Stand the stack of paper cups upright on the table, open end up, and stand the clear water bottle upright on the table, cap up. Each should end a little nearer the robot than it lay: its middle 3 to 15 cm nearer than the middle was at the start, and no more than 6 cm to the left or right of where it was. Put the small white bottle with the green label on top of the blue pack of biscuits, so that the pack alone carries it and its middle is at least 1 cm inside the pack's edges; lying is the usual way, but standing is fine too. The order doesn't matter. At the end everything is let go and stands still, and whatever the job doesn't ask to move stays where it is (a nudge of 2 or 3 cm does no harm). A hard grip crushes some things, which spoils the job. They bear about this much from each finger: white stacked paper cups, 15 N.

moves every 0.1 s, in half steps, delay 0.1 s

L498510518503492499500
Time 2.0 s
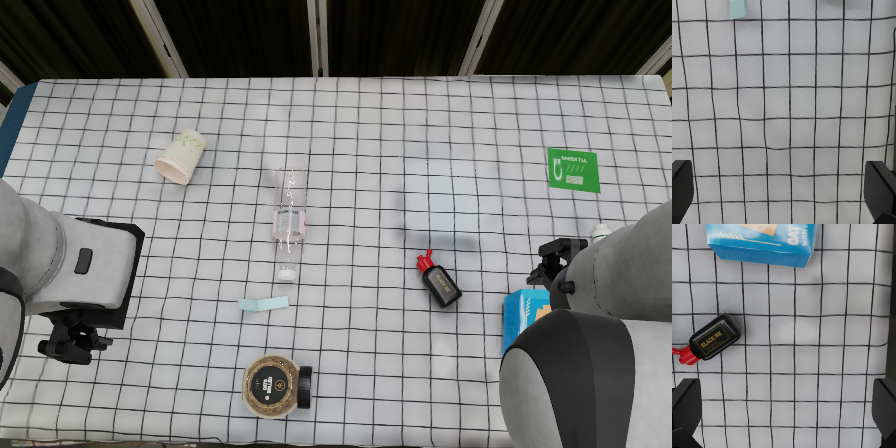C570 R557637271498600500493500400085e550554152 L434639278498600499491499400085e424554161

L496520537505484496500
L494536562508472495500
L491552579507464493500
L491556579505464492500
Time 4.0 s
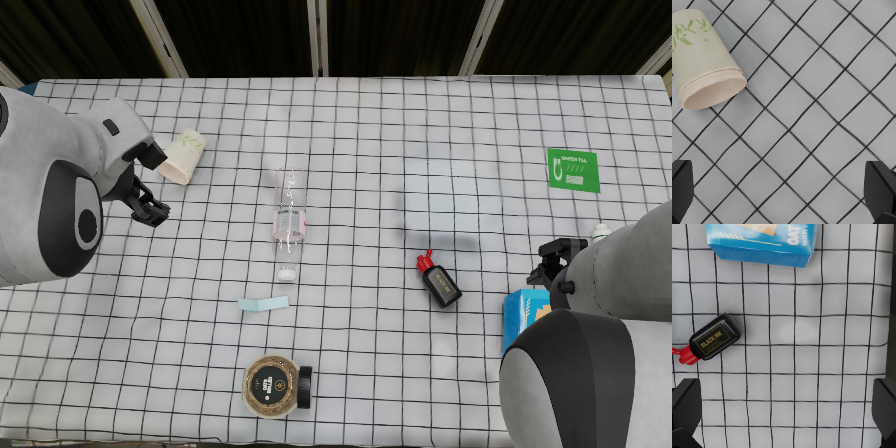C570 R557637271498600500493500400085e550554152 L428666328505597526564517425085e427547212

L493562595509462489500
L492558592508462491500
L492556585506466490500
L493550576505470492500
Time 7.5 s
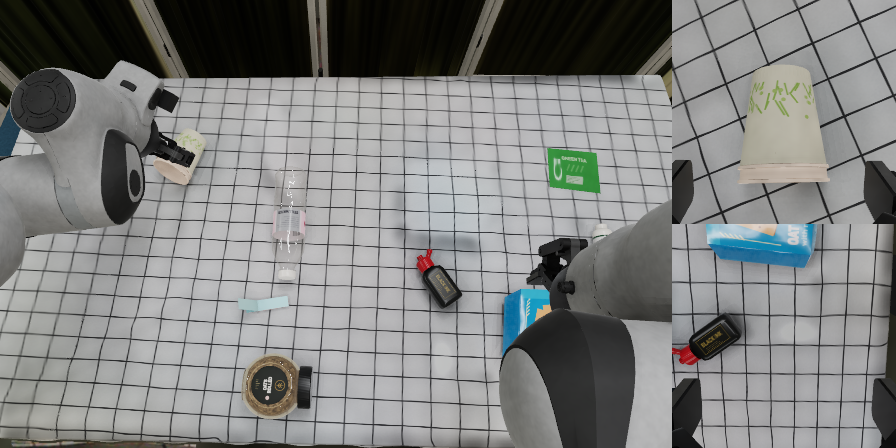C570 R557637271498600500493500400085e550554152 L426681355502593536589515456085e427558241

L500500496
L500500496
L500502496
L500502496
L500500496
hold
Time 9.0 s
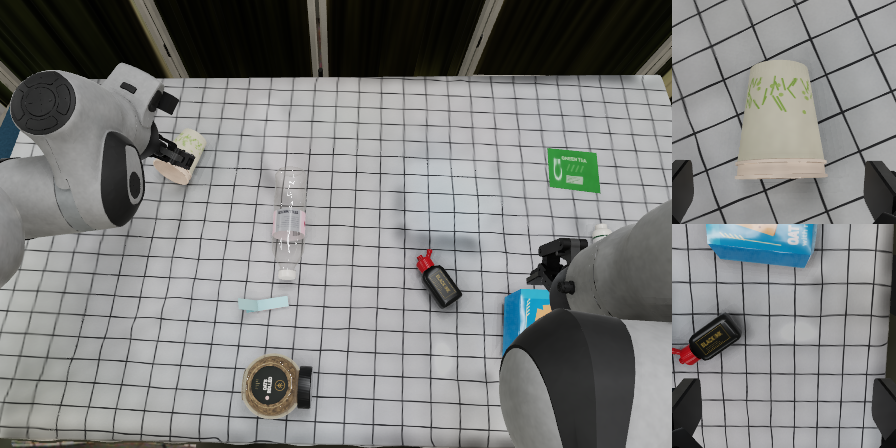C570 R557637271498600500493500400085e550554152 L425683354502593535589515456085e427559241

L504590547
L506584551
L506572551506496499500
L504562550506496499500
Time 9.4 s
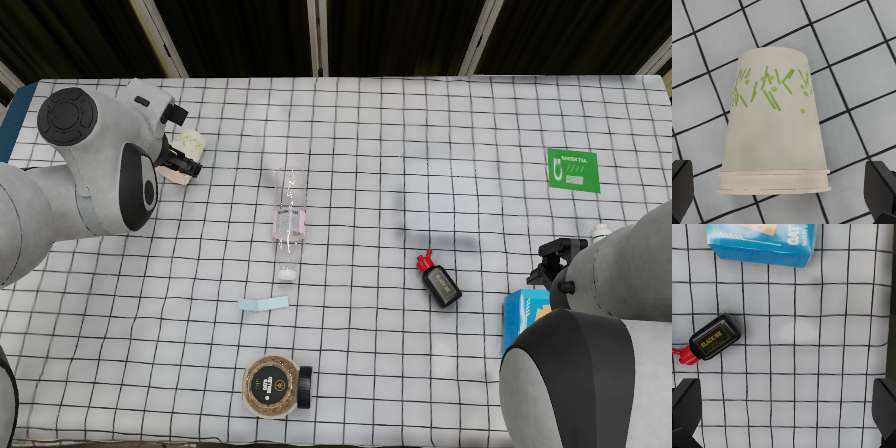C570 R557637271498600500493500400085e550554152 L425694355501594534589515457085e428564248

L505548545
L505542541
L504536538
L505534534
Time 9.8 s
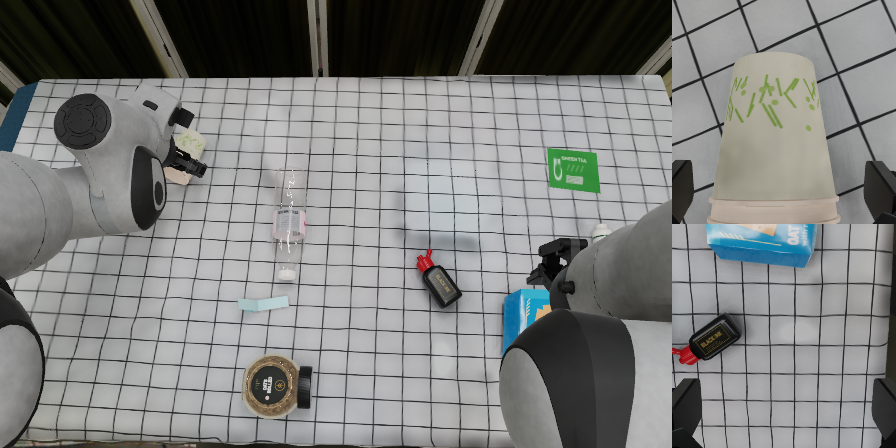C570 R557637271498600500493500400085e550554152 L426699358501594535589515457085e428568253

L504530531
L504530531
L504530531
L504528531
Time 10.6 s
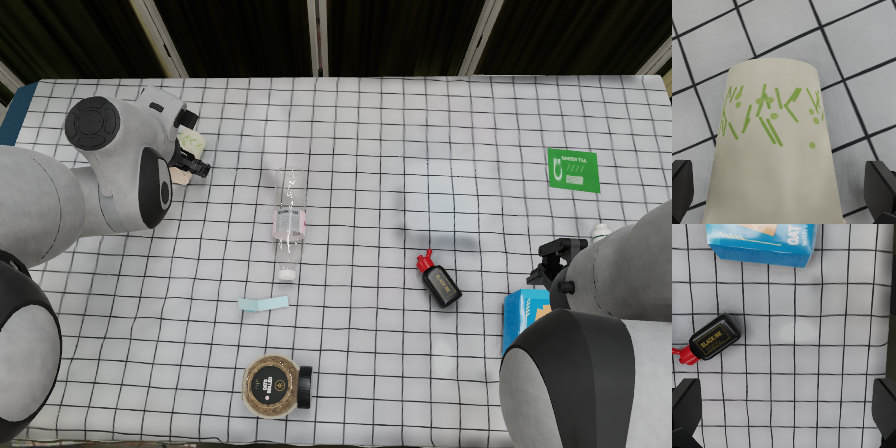C570 R557637271498600500493500400085e550554152 L426704360500594535589515457085e428571257

L504514524
L504514524
L503514521
L503514518
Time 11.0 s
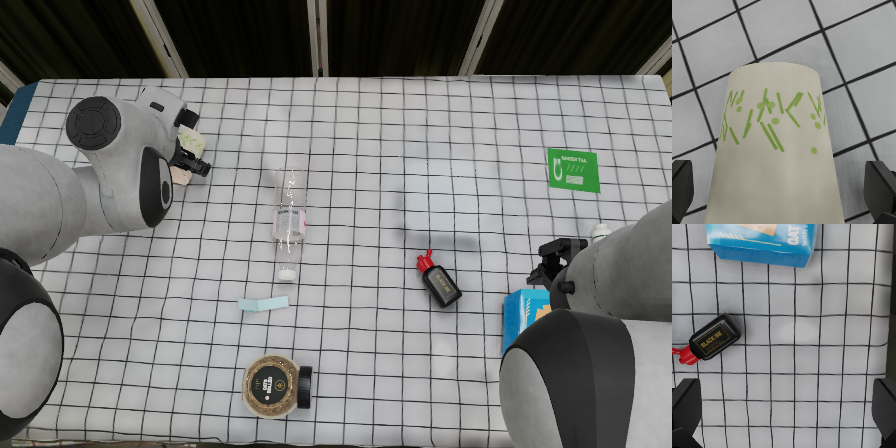C570 R557637271498600500493500400085e550554152 L426704361500593536589516457085e428572257

L503512514
L502506508
L500500504
L499496502
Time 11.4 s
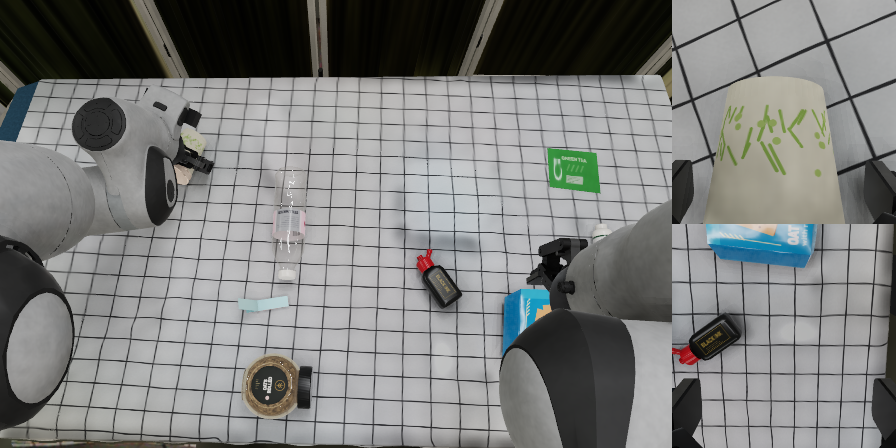C570 R557637271498600500493500400085e550554152 L426706363501593537590515459085e428574259

L498494499
L499496497
L499496494
L499496494
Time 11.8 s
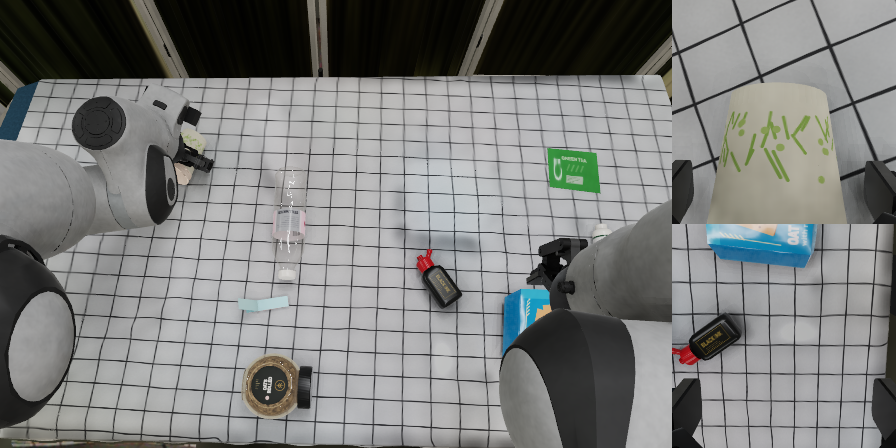C570 R557637271498600500493500400085e550554152 L426706364501593537590515459085e428575259

L499496494
L499496494
L499496494
L499496494
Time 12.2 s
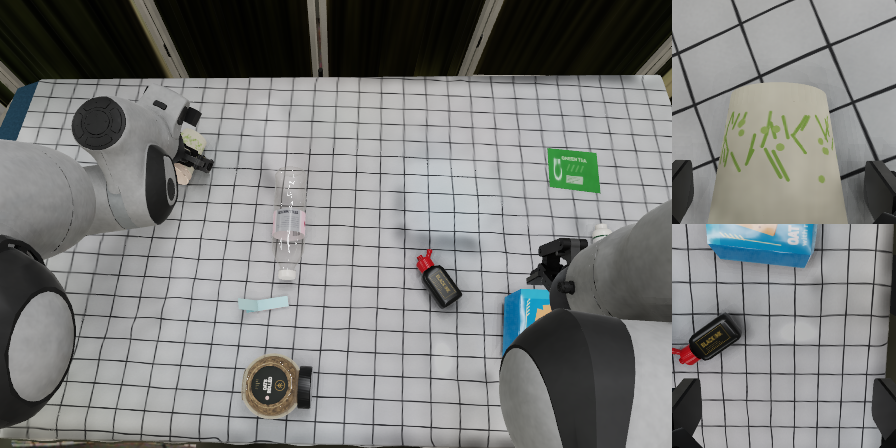C570 R557637271498600500493500400085e550554152 L426706364501593537590516458085e428574259

L499496494
L499496494
L499498494
L500498493
L499500494
L500500496
hold
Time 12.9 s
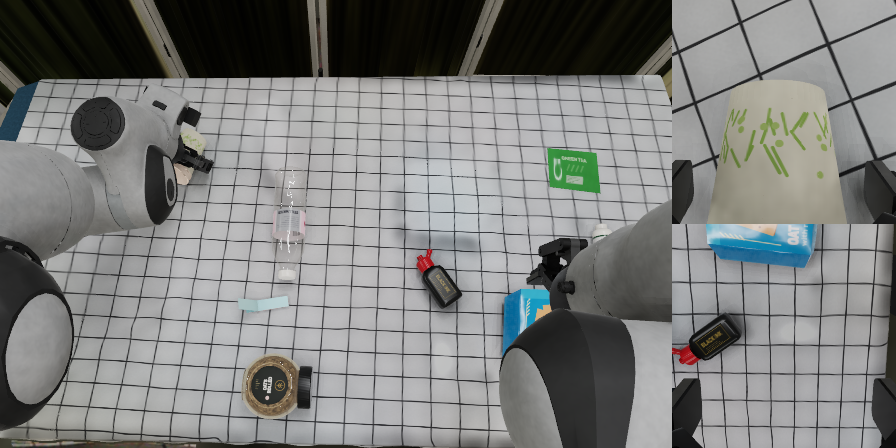C570 R557637271498600500493500400085e550554152 L426706363501593537590516458085e428574259

hold
hold
hold
L500500500500498500473
L500500500500498500473
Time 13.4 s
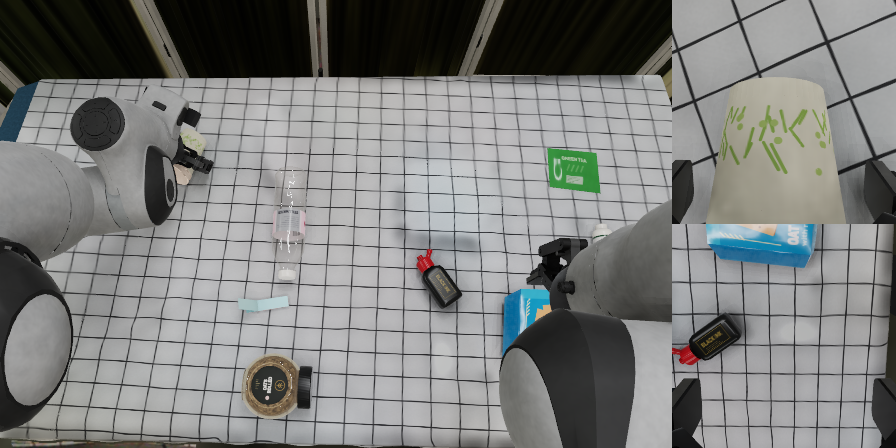C570 R557637271498600500493500400085e550554152 L426706363501593537590516458083e428574259

L500500500500500500477
L500500500500500500487
hold
hold
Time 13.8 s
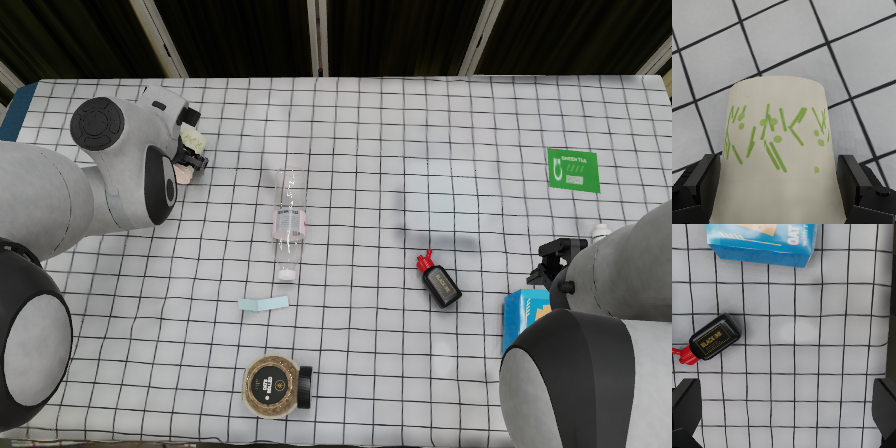C570 R557637271498600500493500400085e550554152 L426705363501593537590516459059e428574259

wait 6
L499482497492502505500
L497462493486506510500
L494450487476510520500
L494440487469514528500
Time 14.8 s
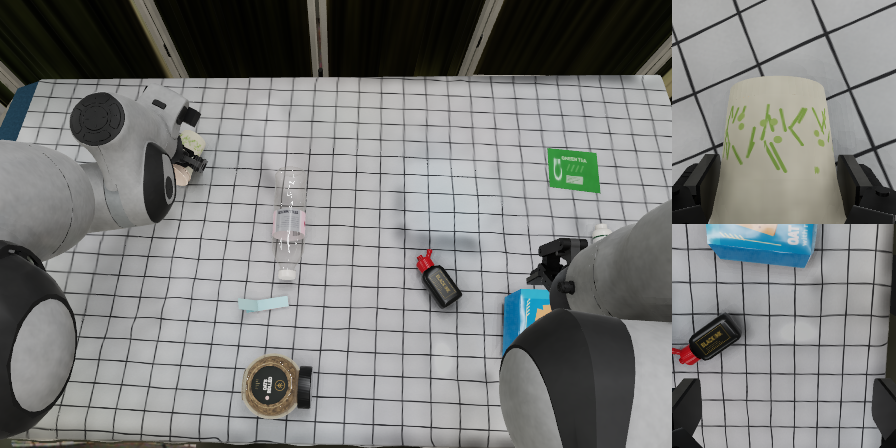C570 R557637271498600500493500400085e550554152 L426704362499594533589516457059e430572258

L492444486464516534500
L490454486463516536500
L485464486464516539500
L481472488463516541500
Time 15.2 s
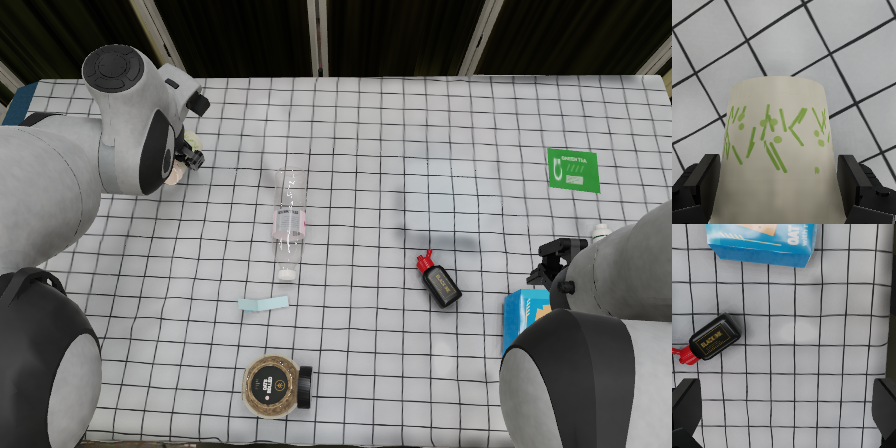C570 R557637271498600500493500400085e550554152 L426696358488598516582519445059e437569253

L479478489462516542500
L476482492462516542500
L475490499464516543500
L473498502464516543500
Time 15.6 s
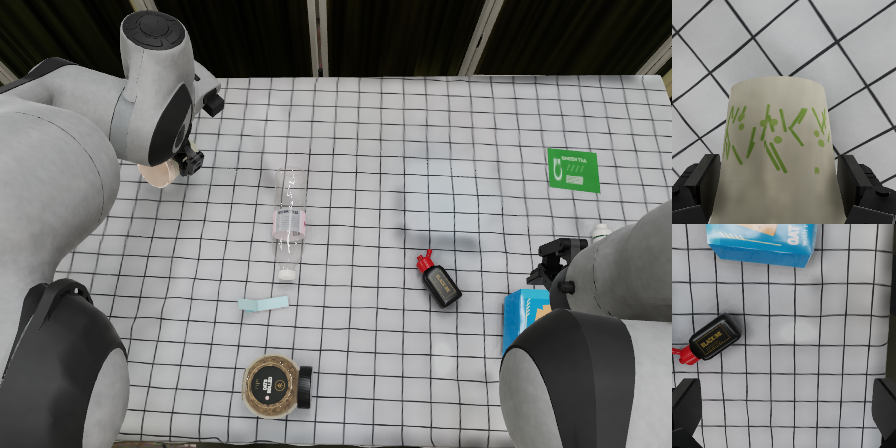C570 R557637271498600500493500400085e550554152 L425691352473596498573519434059e441569252

L474502505463518545500
L472504506463520545500
L474502507463522545500
L473500509463522545500
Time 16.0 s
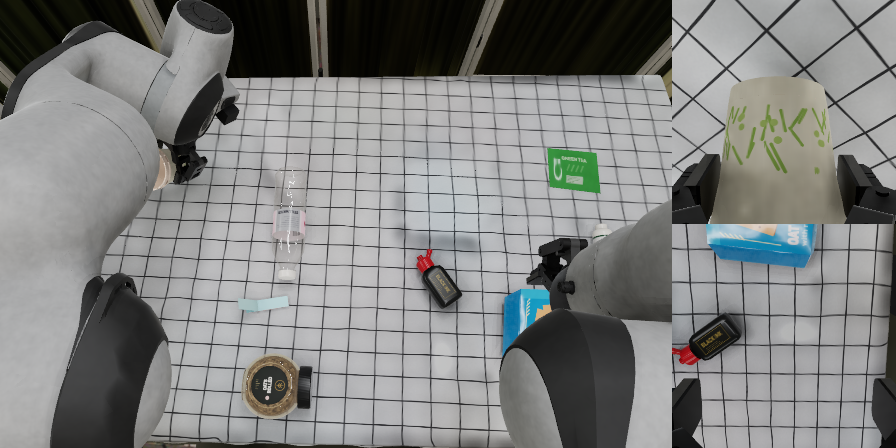C570 R557637271498600500493500400085e550554152 L424690348456588483564517425059e446574256

L471502508463522545500
L473504509461522544500
L473506509462522542500
L474508512465522542500
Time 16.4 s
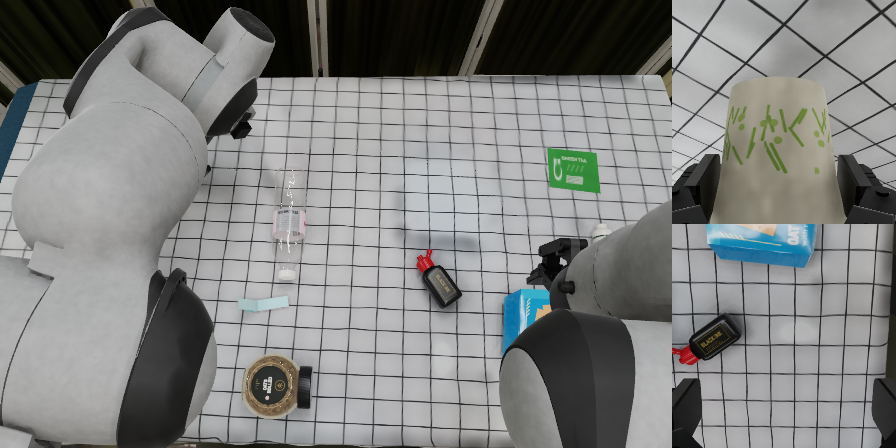C570 R557637271498600500493500400085e550554152 L423690345439574471553511416059e452581260

L476506516473518535500
L478506517474516534500
L478502517475516532500
L479500518479514529500
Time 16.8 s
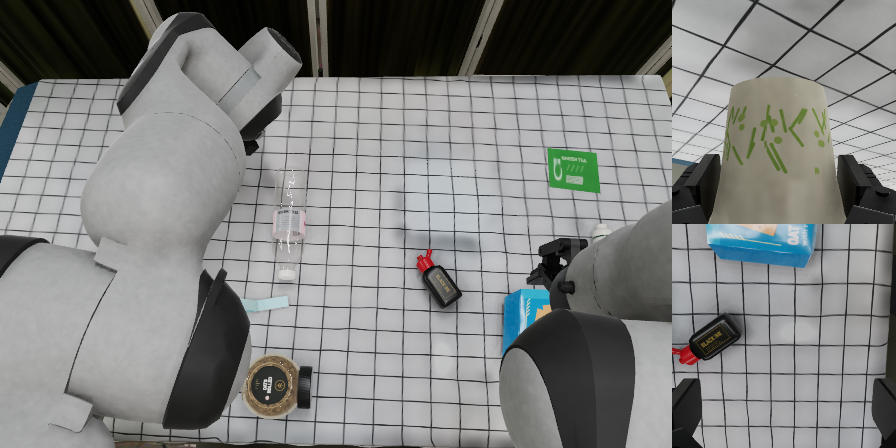C570 R557637271498600500493500400085e550554152 L421691342428560466546505411059e456589263

L481500519481514526500
L485498521486512522500
L483498523490510520500
L485496524495508516500
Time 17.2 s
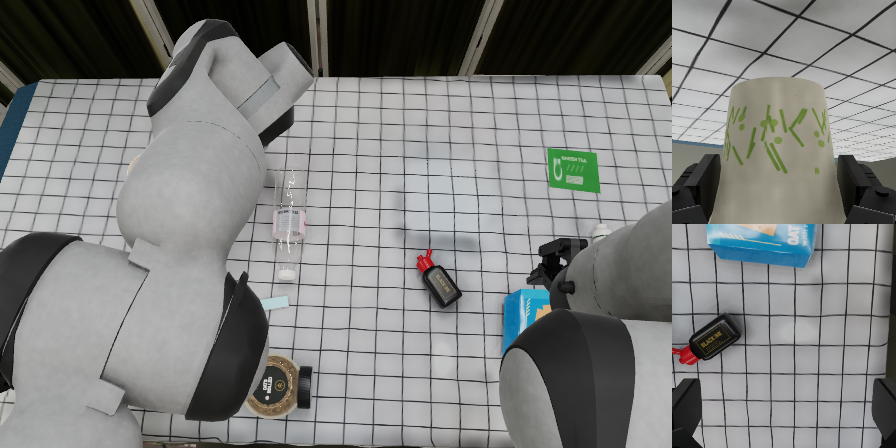C570 R557637271498600500493500400085e550554152 L421692341422551464542500409059e459594264

L485496524496506514500
L485494524497506512500
L486494522498506511500
L488498519499504509500
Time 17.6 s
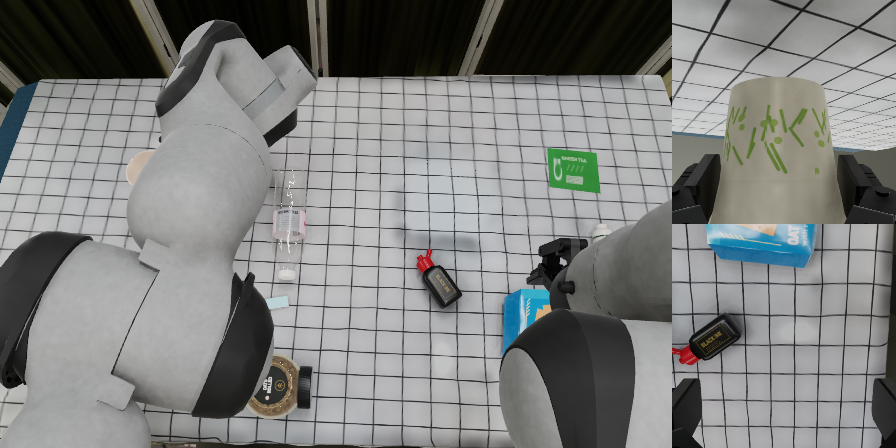C570 R557637271498600500493500400085e550554152 L420691342419547464540500408059e460596265

L494502513499502506500
L497502508
hold
hold
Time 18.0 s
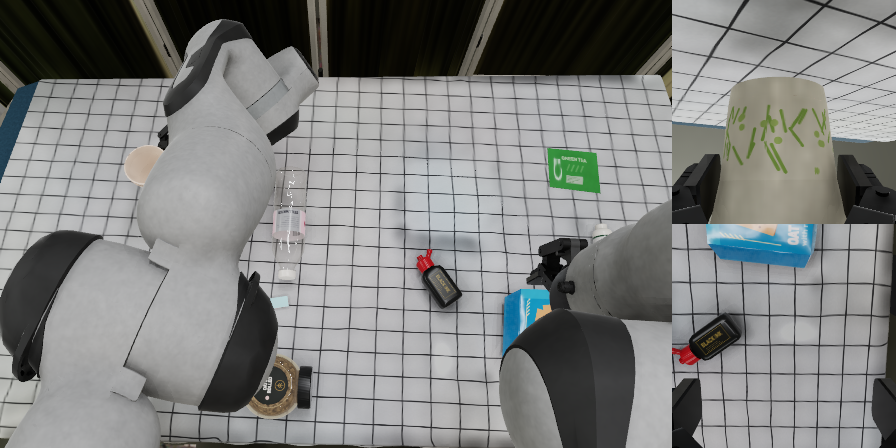C570 R557637271498600500493500400085e550554152 L419691345417544465539500408059e460599266

hold
L499496497
L499498497
L500498496
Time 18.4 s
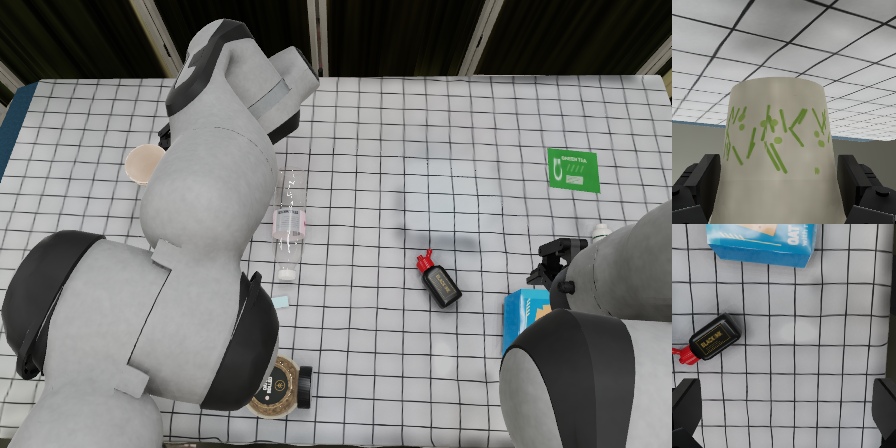C570 R557637271498600500493500400085e550554152 L419691345417544465539500408059e460600266

L500500496
L500500496
L500500496
L500500496
L500500496
L500500496
L500500496
L500500496
L500500496
L500500496
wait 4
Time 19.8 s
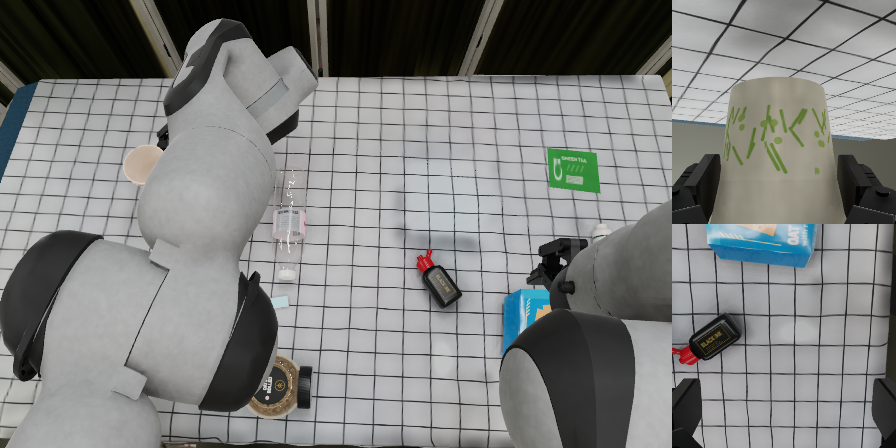C570 R557637271498600500493500400085e550554152 L418691344417544465539500408059e460599266

L502504501
L502520501
L502532501
L501540503499500497500
L499546506
L496548510
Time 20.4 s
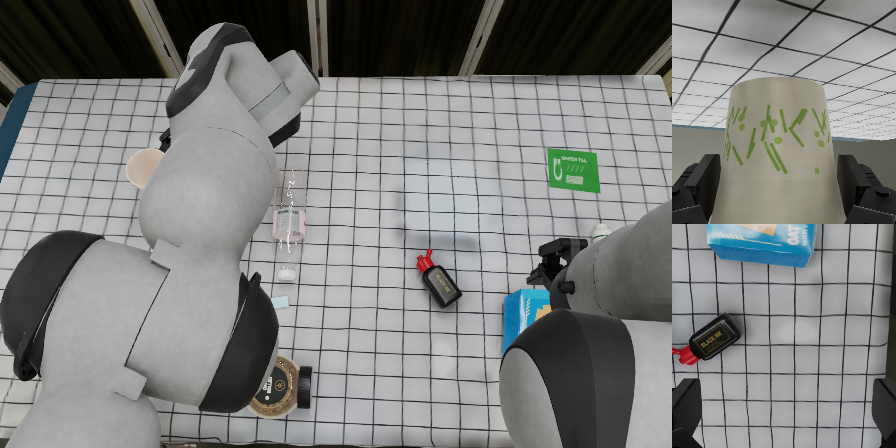C570 R557637271498600500493500400085e550554152 L419692343417544465539499408059e460599266

L495546511
L495542511
L497540512
L499540513
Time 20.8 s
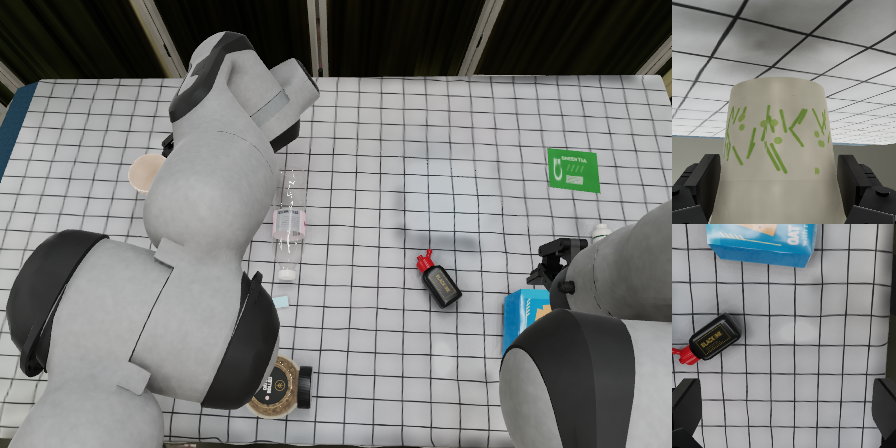C570 R557637271498600500493500400085e550554152 L419696343417544465538497408059e460601267

L500534514
L500532514
L502530515504498498500
L501528517
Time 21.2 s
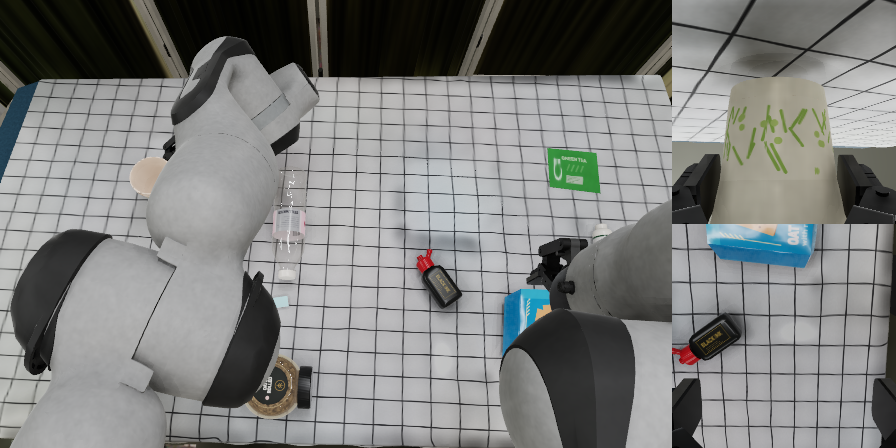C570 R557637271498600500493500400085e550554152 L419698342417544465538497407059e460602267

L501526517504498498500
L501524517506498499500
L501524517506498499500
L501522517506498499500
L501522517506498499500
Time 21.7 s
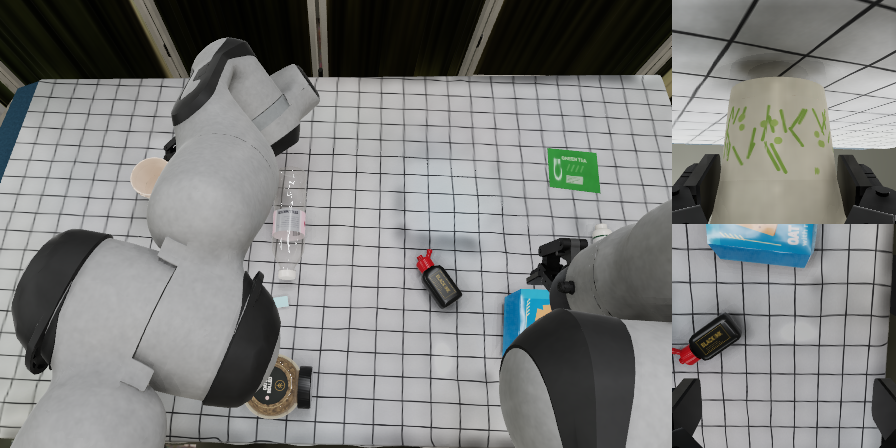C570 R557637271498600500493500400085e550554152 L419699342417544465537497407059e460602267

L500520514
L500516512
L500508507
L501502503
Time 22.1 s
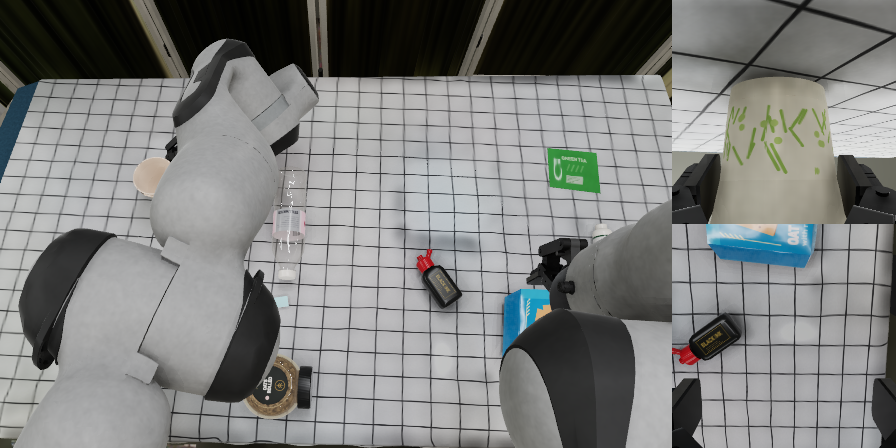C570 R557637271498600500493500400085e550554152 L419701344418545465538498408059e460605268

hold
hold
hold
hold
L499500497500500500527
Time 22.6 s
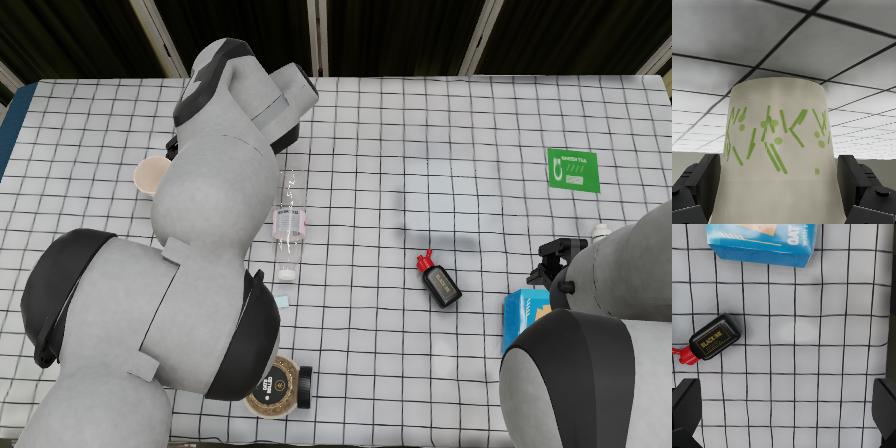C570 R557637271498600500493500400085e550554152 L419701345418545465538499408059e460605269

L499500497500500500527
L499500497500500500523
L498498499500500500514
L500496500
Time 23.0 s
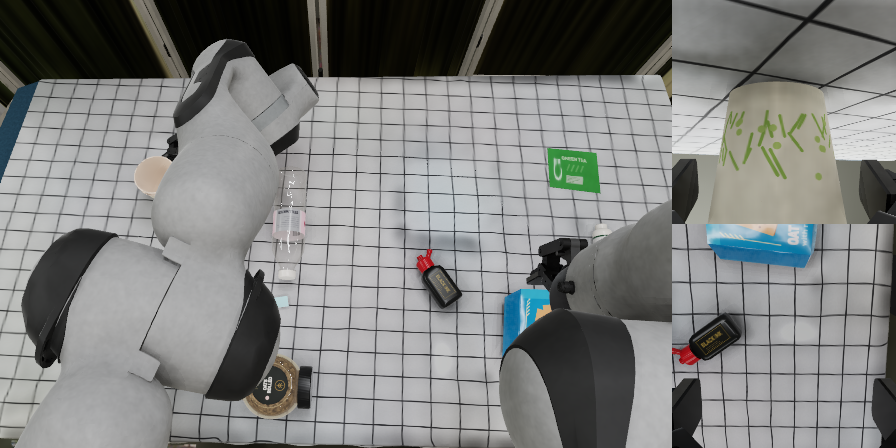C570 R557637271498600500493500400085e550554152 L419702344418545465539499408083e460605269

L500496500
L500496500
L500496500
L500496500
L500496500
L500496500
L500496500
L508478503505494496500
L513460506510488492500
L527428510519480484500
L536402511527472479500
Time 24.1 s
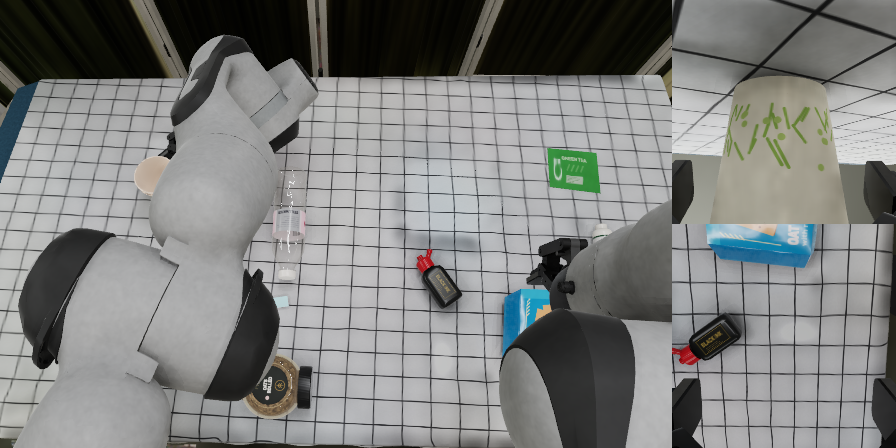C570 R557637271498600500493500400085e550554152 L420700345420548465541501409085e459604268

L542386508531466477500
L543380503532462475500
L549398490530462474500
L553418479530462474500
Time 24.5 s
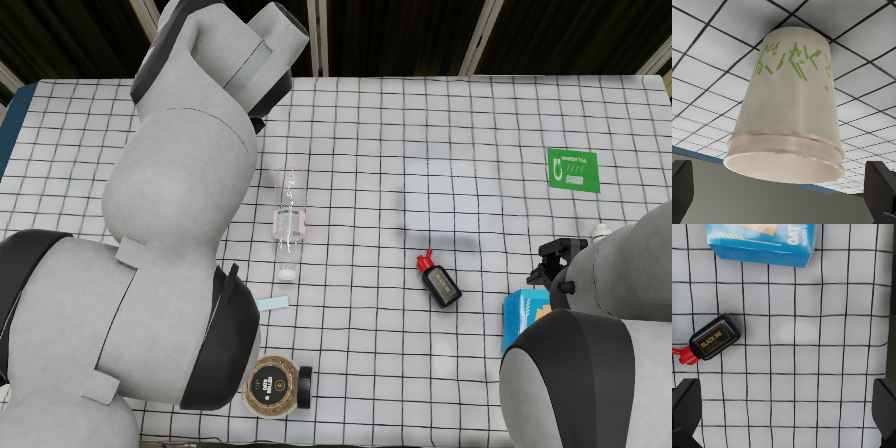C570 R557637271498600500493500400085e550554152 L426685349432564463554510417085e456593265

L560448460529462476500
L567472445529462476500
L572490437529464476500
L576496432530464474500
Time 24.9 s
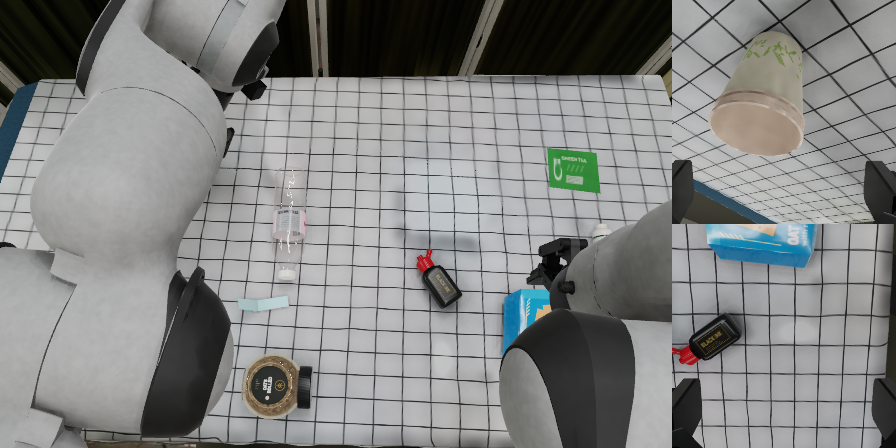C570 R557637271498600500493500400085e550554152 L435676348448578464571516431085e453583260

L578496428532466475500
L577494426532466475500
L576490423533466473500
L578490421533466473500
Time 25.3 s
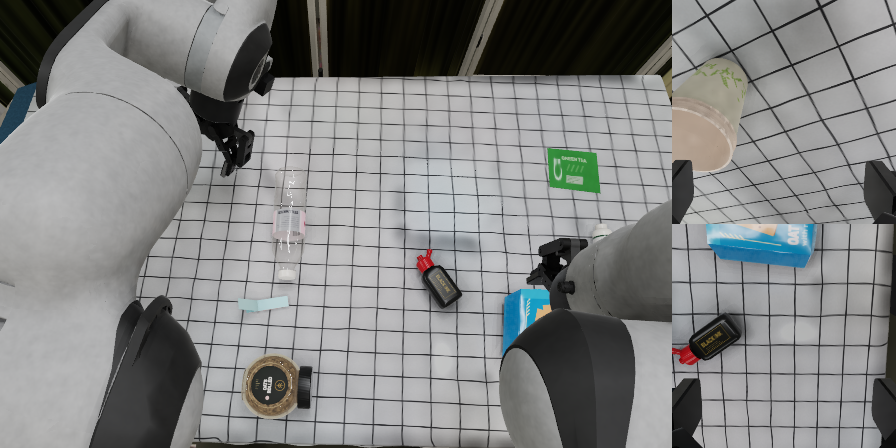C570 R557637271498600500493500400085e550554152 L446675343465589471584517448085e451572252

L576490420533466473500
L576490420533466473500
L577490418531466472500
L577490418531466472500
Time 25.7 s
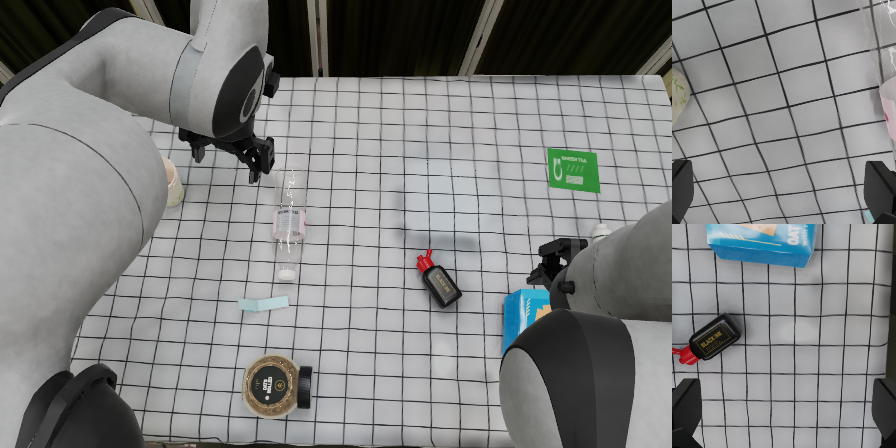C570 R557637271498600500493500400085e550554152 L457674337481597484594513467085e447562241

L573492421530468474500
L567492426528470478500
L554494432523476482500
L547496440519482484500
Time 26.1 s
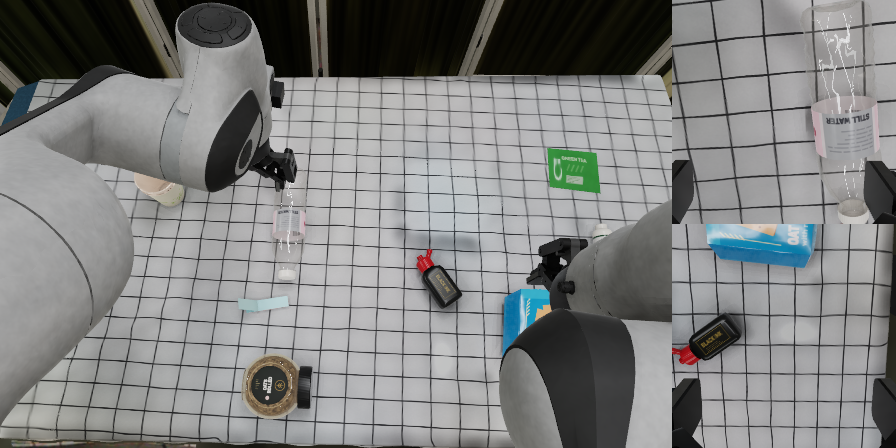C570 R557637271498600500493500400085e550554152 L467672331495600498599505486085e443554230

L538498446516486486500
L534500453512488489500
L529500457509490489500
L526500462508492491500
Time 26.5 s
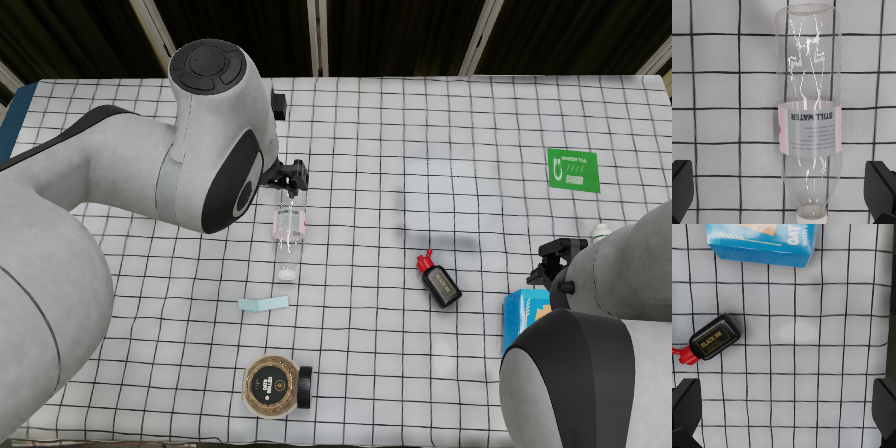C570 R557637271498600500493500400085e550554152 L472671327501600507600499495085e439551224

L527500465507494493500
L524502465506496494500
L523502467506496494500
L522502469505498496500
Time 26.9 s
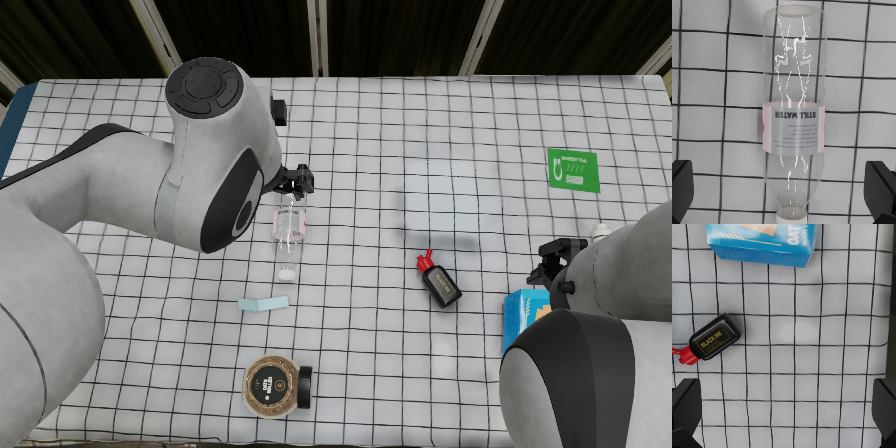C570 R557637271498600500493500400085e550554152 L474671325504599511600496499085e438550222

L518504471
L515504472502500497500
L513504475
L510504476
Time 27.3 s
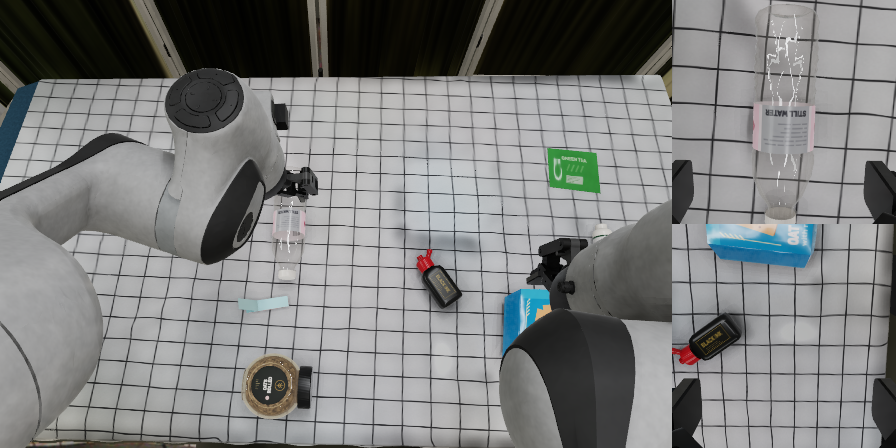C570 R557637271498600500493500400085e550554152 L476671324506599514600494502085e438550221

L510504476
L510504476
L510504480
L507502485
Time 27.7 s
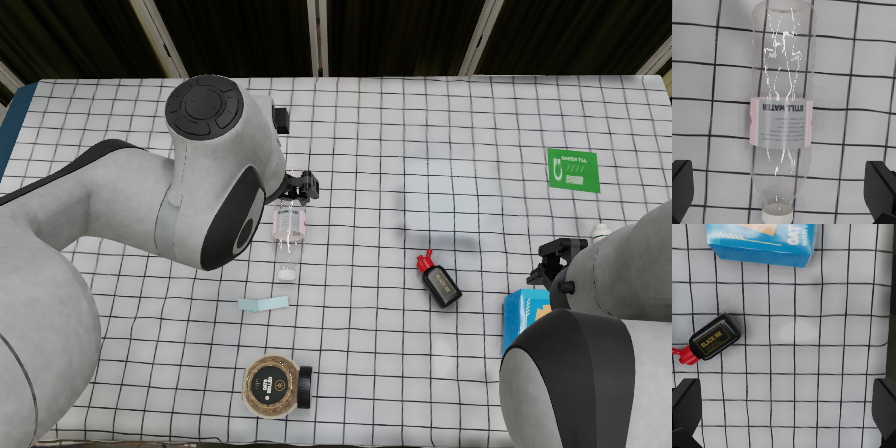C570 R557637271498600500493500400085e550554152 L476671323506599514600494501085e437550220

L501500494
hold
hold
hold
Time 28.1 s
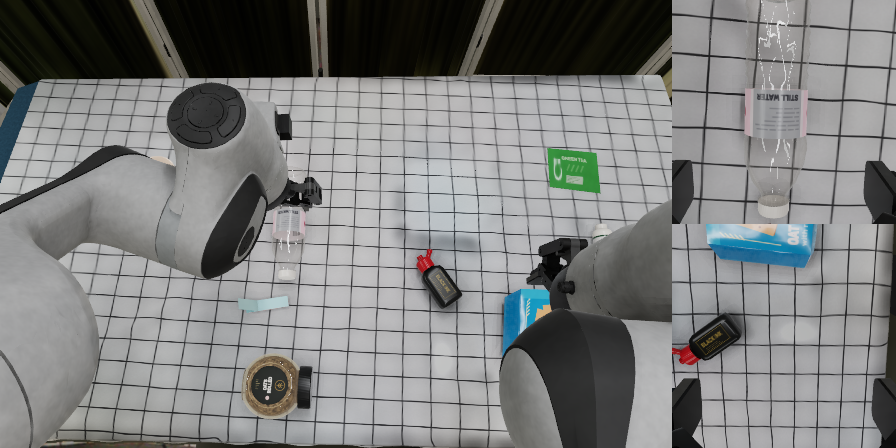C570 R557637271498600500493500400085e550554152 L477671321507599513600493501085e437549219

L498502503
L498502503
L498502503
L498502503
L498502503
L498502503
L498502503
L498502503
L498502503
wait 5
L501524506
L502548508
L504574509499502502500
L506594509
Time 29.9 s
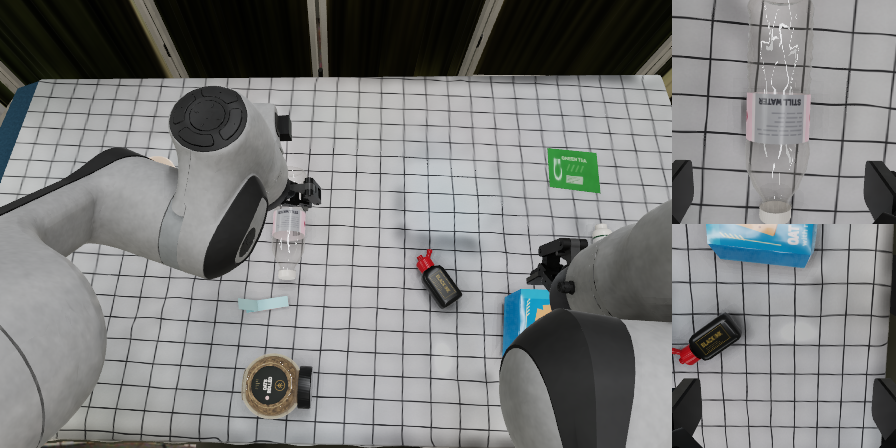C570 R557637271498600500493500400085e550554152 L477674322506599514600494501085e438550221

L507586507
L509590508
L511588509500504500500
L511574512
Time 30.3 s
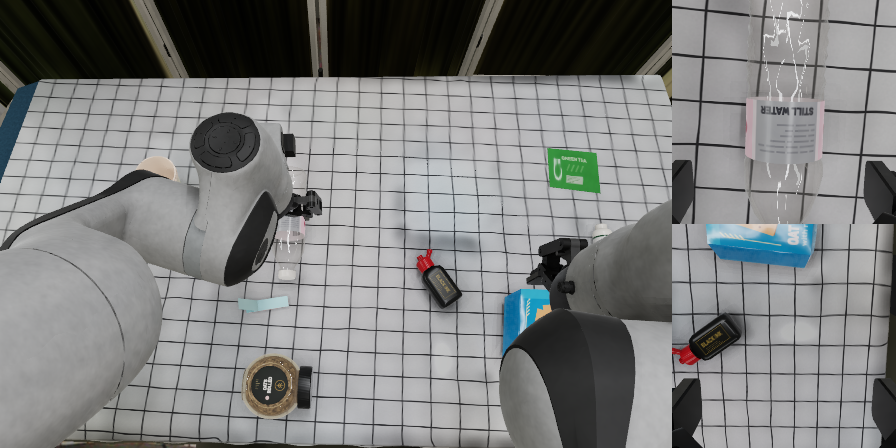C570 R557637271498600500493500400085e550554152 L476687322505599514600495501085e444554228

L511570512
L513560513499506497500
L513552513
L513540513
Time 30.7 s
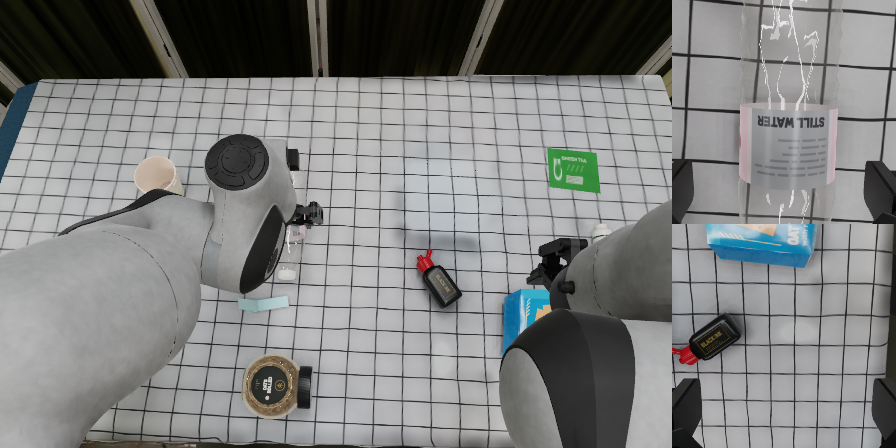C570 R557637271498600500493500400085e550554152 L477698323504599514600496500085e449558235

L511532512
L513526510
L513522510
L514520508
